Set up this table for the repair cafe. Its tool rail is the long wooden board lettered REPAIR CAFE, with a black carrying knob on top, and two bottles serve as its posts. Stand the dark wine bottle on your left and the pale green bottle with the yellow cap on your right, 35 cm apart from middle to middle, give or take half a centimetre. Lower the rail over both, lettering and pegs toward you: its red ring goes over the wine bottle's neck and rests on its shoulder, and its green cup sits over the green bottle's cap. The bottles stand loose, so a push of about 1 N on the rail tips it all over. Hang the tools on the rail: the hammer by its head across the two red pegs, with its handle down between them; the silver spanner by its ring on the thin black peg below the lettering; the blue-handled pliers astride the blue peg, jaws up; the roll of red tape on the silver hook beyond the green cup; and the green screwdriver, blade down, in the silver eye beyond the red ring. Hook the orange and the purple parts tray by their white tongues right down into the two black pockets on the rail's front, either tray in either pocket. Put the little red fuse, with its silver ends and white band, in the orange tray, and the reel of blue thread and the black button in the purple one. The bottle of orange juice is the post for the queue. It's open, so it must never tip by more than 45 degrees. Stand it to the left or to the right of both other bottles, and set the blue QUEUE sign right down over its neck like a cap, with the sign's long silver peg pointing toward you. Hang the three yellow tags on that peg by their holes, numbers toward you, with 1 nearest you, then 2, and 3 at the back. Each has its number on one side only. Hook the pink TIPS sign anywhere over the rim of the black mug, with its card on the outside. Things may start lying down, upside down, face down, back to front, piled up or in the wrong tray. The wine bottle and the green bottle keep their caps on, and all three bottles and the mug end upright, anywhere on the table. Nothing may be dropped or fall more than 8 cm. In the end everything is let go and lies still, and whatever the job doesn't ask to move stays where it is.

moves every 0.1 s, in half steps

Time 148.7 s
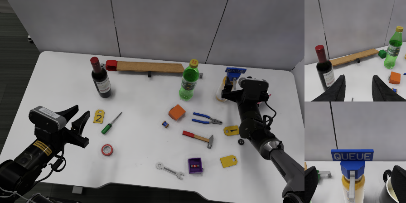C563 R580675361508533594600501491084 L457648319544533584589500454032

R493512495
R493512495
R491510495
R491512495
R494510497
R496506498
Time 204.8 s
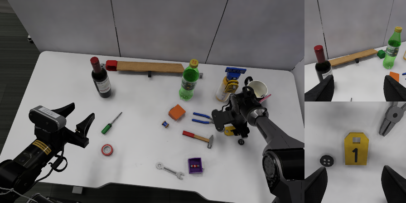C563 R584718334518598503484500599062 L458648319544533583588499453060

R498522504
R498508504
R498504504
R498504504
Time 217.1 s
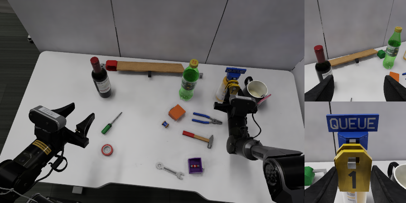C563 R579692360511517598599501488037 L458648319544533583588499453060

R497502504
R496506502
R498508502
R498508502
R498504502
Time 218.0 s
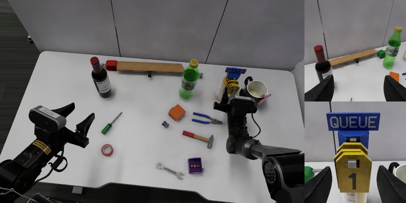C563 R579692361511517598599501489052 L458648319544533583588499453060

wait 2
R496498482
R494496468
R496496464
R496494464
R496494468
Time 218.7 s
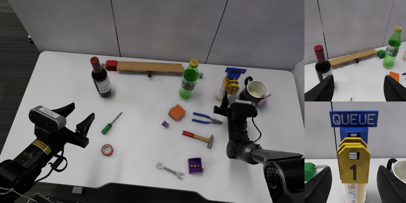C563 R578692356511518598599501489052 L458648319544533583588499453060

R496494470
R497494472
R499494474
R499494476
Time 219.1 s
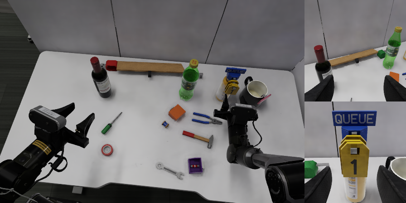C563 R578691353511517598599501489052 L458648319544533583588499453060

R499496476
R498496480
R498498484
R499498490
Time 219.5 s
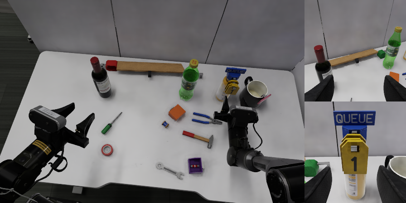C563 R578691351511517598599501489052 L458648319544533583588499453060

R501498492
R501498492
R501498492
R499498494
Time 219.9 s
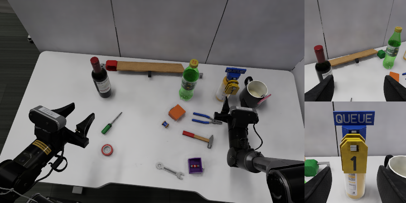C563 R578691350511517598599501489052 L458648319544533583588499453060

hold
hold
hold
hold
R487482475498494504500 L525498503496506497500
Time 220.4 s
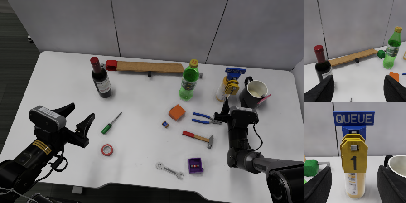C563 R578690349511517598599501489052 L458648319545534583588499453060

R476462451497490508500 L549496506491514491500
R454436439495480513500 L577506533488516485478
R438424441492472515500 L594516557490514483478
R432416442488466514500 L600524577494508481489
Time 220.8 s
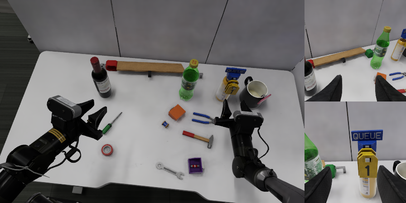C563 R571676340500516599600509498052 L470651325553537577584490447039

R434414437487464510500 L599526585498504480500
R445416426486466502500 L591532590500498482500
R454412419488468497500 L586536592500492484500
R471418409487474492500 L578544591502488486500
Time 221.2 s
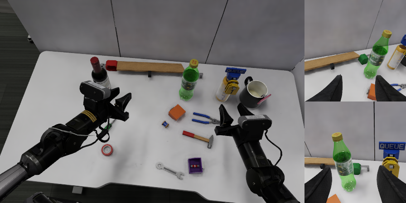C563 R563660328482520596598513516052 L485660340554536576584482449039

R484426399488478487500 L572550592505484487500
R500442399488484485500 L563560591507480491500
R510454400490490483500 L557568590507478495500
R514470420490494483500 L551576585510476499500
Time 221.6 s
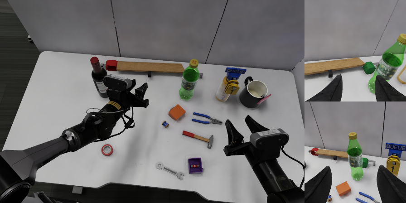C563 R562649311474524593597508524052 L496673356546534582589479458039

R516482436490498485500 L544582579510474501500
R514490464493500491500 L535588574513474505500
R508498485495500495500 L529592571515474506500
R504498498 L522598564517472508500
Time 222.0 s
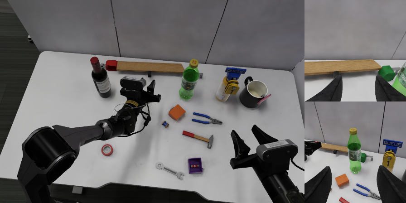C563 R563647304474527593597504526052 L501691369532531589595484471039

L515602559517472510500
R504498500 L508604553520472512500
R504498500 L502606550520472514500
R504498500 L496598549520476514500
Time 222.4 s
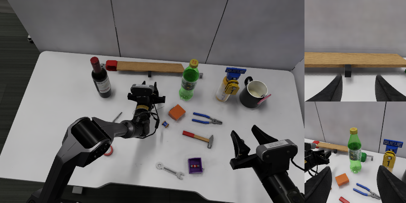C563 R563647304474528592597504526052 L502712378515525596599494486039

L492588547518478512500
L494560547513484508500
L494536547511488507500
L494512533506494503500
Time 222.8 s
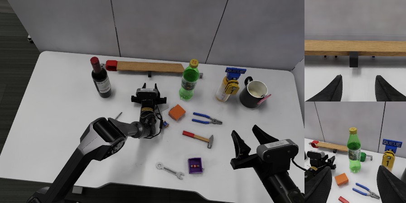C563 R564647304474528592597504526052 L502724385507520598600499493039

L492496519506496501500
L495492509
L498490504
L500492502
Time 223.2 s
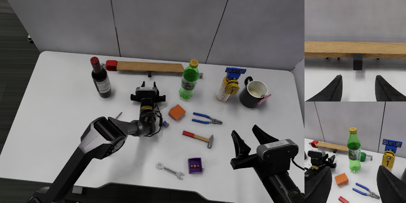C563 R564647304474528592597504526052 L501725387505519598600499495039

L498492500
L498492500
L500494500
hold
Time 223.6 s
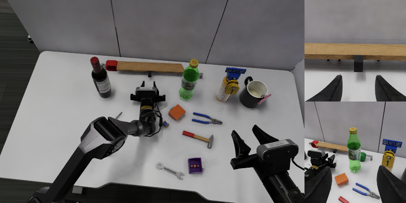C563 R564647304474528592597504526052 L501724387505518598600500495039

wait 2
L501500524
L502504548
L503508556
L501516554
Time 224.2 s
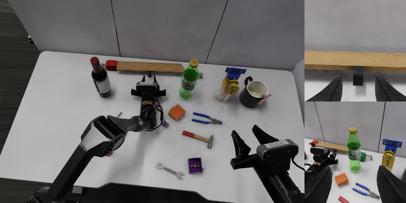C563 R564647304474528592597504526052 L501723394504516599600499496039

L503518540
L506516530
L509514521
L507514521
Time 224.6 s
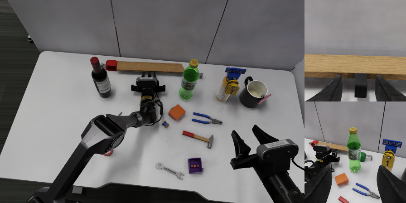C563 R564647304474528592597504526052 L501724399504516599600499496039

L506512513
L503512508
L502510504
L502510502
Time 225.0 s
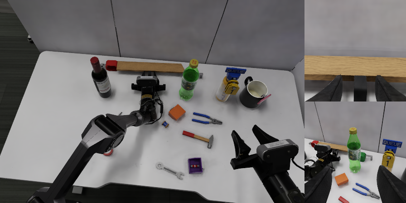C563 R564647304474528592597504526052 L501725401504516599600499496039

L502510502
L502510500
L502508500498502502467
L502506500498502502467
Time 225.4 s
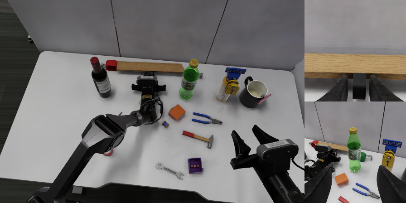C563 R564647304474528592597504526052 L501726400505518598600500495019

L502502500500500500481
L502500500500500500493
L500500500500500500493
L500500500500500500493
L500478500
L500456500
L500436498
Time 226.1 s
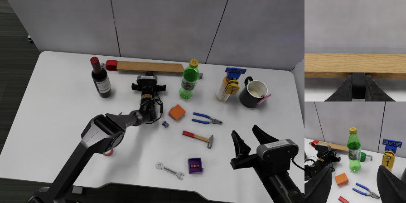C563 R564647304474528592597504526052 L501725400505520598600501494014

L498416498
L498422500506498497490
L498440502508498497490
L498462500506498497490
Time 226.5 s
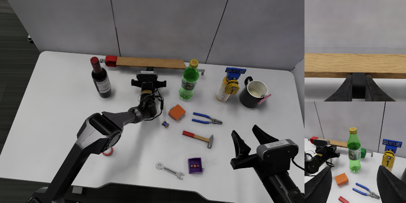C563 R564647304474528592597504526052 L502718400506520598600500494014

L496474500
L498474500
L496470500506496499490
L498472500506498499490
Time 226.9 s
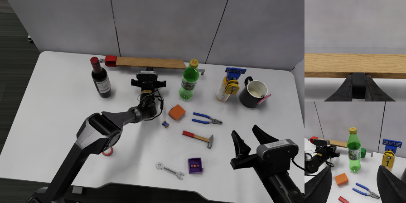C563 R564647304474528592597504526052 L502717400506520598600501494014

L498478500506498499490
L500488500
L500494500
hold
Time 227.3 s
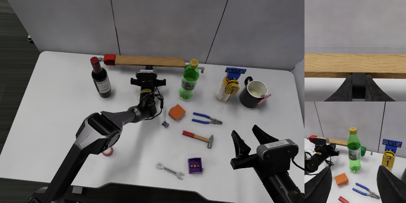C563 R564647304474528592597504526052 L501715401505518598600500495014

hold
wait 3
R506486501501504506500 L498466502503500492490
R510472503504508514500 L495430505506498483490
R497482543509510523527 L493394507509498475490
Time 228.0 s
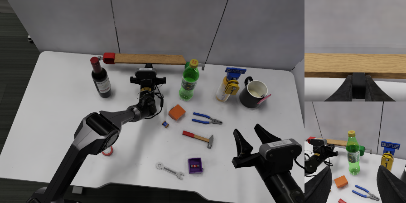C563 R565644305476526593597507524058 L501709401505516599600497496014

R480498583512508533527 L491374507511498471490
R454520606514498537513 L486374504508500467490
R436538606514490537500 L482380502506500467490
R426546588513480537500 L482388498504502465490
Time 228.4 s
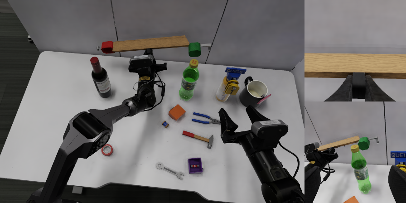C563 R559648322473515595594524522078 L501686401507507600598480494014

R418546570509472541500 L479390494502504466490
R414546553505466540500 L482390488499508462490
R421546544503466540500 L486388484497512462490
R424540541501468538500 L491394475491516461490
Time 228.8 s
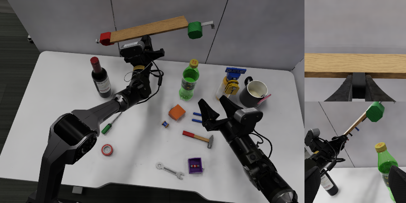C563 R548655331459507591584541535078 L499667399511503599593463491014

R424538541498470536500 L496402468487522461490
R437526544497478529500 L508428463480526464490
R447510543500486520500 L517450458476530467490
R463500527501490512500 L526482452469534474490
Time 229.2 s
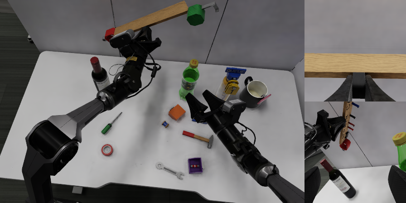C563 R538661340448501585571555543078 L501650392526507596580442483014

R477498509503494506500 L530504450465536480490
R488498501 L532522446462536484490
R490500497 L531532442460534487490
R490500497 L527540438460532489490
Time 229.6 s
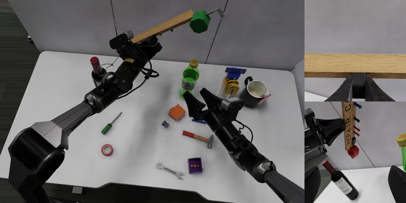C563 R536661341447499585570556544078 L506651382544521587571432480014

R492500497 L524542435458532489490
R494502499 L519546427457532491490
L517546423457530491490
L512546418455530493490
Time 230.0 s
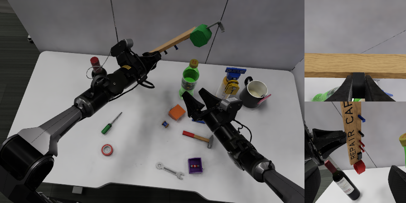C563 R536661341446499584569556545078 L509657370559536572564425485014

L510544414455528493490
L509540410455528497490
L509536406453528498490
L519530411456530501490
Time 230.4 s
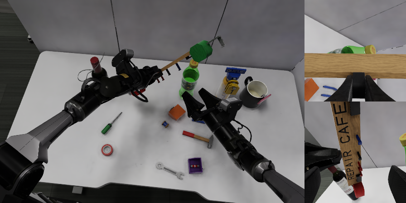C563 R536661341446499584569556545078 L510662356569550553561421494014

L528526414456532503490
L541520437465530506490
L551512456473528507490
L539510475483520506490
